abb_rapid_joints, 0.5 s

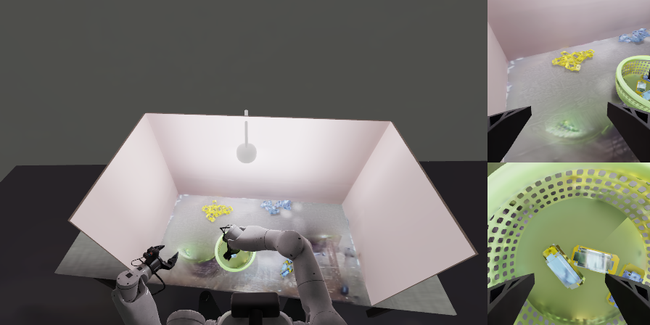R joints -5 -95 -38 -63 122 44 -15, 421 102 58, 10 14 -99, 80 -60 -1, 72. L joints 103 -73 -140 -113 14 35 -81, 366 411 229, 76 -31 -56, -39 -92 -3, 90. Camera -52 13 1322, 68 2 -73, 1 -100 -2
T_ROB_R: MoveAbsJ [-5.3,-95.3,-37.7,-63.3,121.6,43.7,-14.6], vmax, fine, tool0;
T_ROB_R: g_MoveTo 71.7;
T_ROB_L: MoveAbsJ [103.2,-72.5,-140.4,-113.1,14.0,35.4,-81.0], vmax, fine, tool0;
T_ROB_L: g_MoveTo 89.8;

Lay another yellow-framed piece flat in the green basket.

T_ROB_R: MoveAbsJ [-8.7,-90.9,-32.6,-71.1,138.7,27.4,-37.5], vmax, fine, tool0;
T_ROB_R: g_MoveTo 71.8;
